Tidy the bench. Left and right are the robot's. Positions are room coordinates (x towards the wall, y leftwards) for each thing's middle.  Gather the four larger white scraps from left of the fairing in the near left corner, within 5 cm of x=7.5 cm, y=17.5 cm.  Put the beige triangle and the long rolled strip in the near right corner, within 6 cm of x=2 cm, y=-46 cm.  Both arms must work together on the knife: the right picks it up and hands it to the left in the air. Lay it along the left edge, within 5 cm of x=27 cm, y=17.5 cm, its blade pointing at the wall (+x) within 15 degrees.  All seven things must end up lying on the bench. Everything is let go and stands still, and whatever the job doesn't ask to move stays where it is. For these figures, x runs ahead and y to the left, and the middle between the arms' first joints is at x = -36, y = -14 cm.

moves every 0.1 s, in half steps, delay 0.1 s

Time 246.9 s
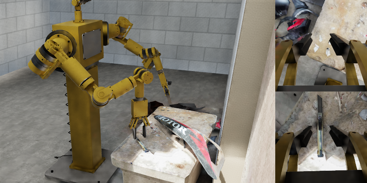C520 R502717642500600501594499535042e454641599 L557710764531595500501500400045e532639827

R497510499
R500508500
R500508500
R498508501
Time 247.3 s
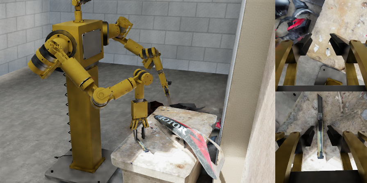C520 R502719642500600501594499535034e453642599 L557710764531595500501500400045e532639827

R497508499
R499506498
R500506500
R498506501
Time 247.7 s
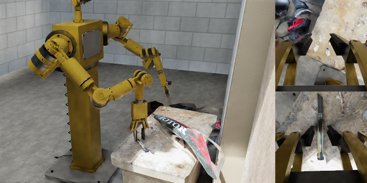C520 R502720642500600501594499535034e453643599 L557710764531595500501500400045e532639827

R497506499
R500504500
R500504500
R500506500
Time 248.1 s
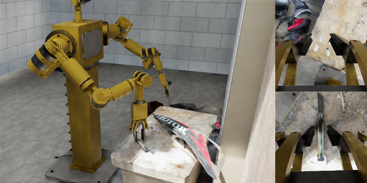C520 R502721642500600501594499535034e452643599 L557710764531595500501500400045e532639827

R499506498
R497506499
R498506501
R500506500
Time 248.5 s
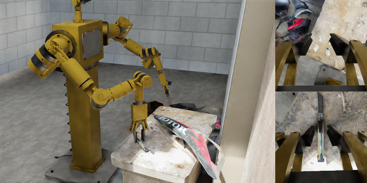C520 R502722642500600501594499535034e452643599 L557710764531595500501500400045e532639827

hold
hold
hold
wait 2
R500500500498500501466
